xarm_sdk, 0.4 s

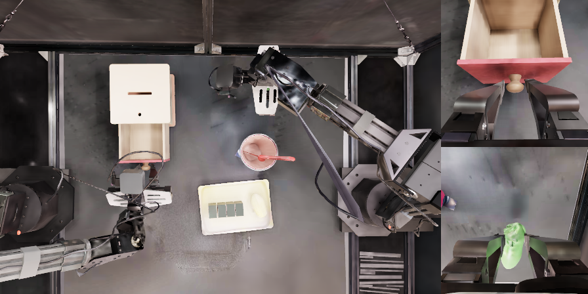R 295 -157 111, -1 -20 -98, 100 -4 0, 22. L 95 167 58, 67 1 -74, 1 -100 -1, 26. Camera 148 0 826, 0 -4 -100, 0 -100 4
right.set_servo_cartesian([295.1, -156.8, 110.8, 179.9, 11.4, 87.8])
right.set_gripper_position(350)
left.set_servo_cartesian([95.3, 167.1, 58.1, -179.1, -42.3, -0.3])
left.set_gripper_position(419)

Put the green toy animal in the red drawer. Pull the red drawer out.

right.set_servo_cartesian([258.1, -66.4, 123.6, 177.5, -4.2, 91.5])
right.set_gripper_position(0)
left.set_servo_cartesian([89.6, 166.4, 64.7, -179.2, -42.3, -0.3])
left.set_gripper_position(676)
